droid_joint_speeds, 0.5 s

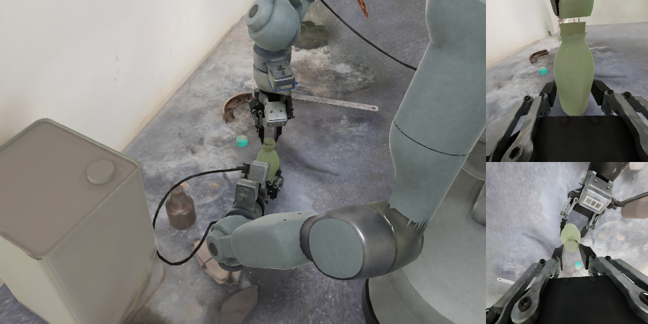R joints 24 86 -104 87 28 -27 -39, 366 20 156, 0 0 -100, 71 71 0, 29. L joints 57 -71 -4 -46 -8 -37 52, 368 15 60, 30 -91 -27, -95 -31 0, 54. Camera -25 701 890, 39 -58 -72, -83 -56 0

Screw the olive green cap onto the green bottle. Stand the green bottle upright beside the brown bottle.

[-0.14, -0.07, 0.14, -0.04, -0.05, -0.20, -0.03, 1.00, 0.00, 0.00, 0.00, 0.00, 0.00, 0.00, 0.00, 0.86]
